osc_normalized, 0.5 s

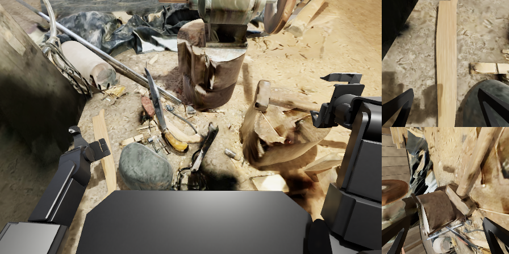R 550 -360 372, 82 -1 -57, -57 -2 -82, 100. L 473 408 125, 51 24 -83, 42 -91 0, 88. Base. Camera 217 24 760, 50 0 -87, 0 -100 1

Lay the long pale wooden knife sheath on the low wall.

[0.000, 0.000, 0.000, 0.000, 0.000, 0.000, -1.00, 0.029, -0.027, -0.183, -0.031, 0.036, -0.008, -0.76, 0.000, 0.000, 0.000]
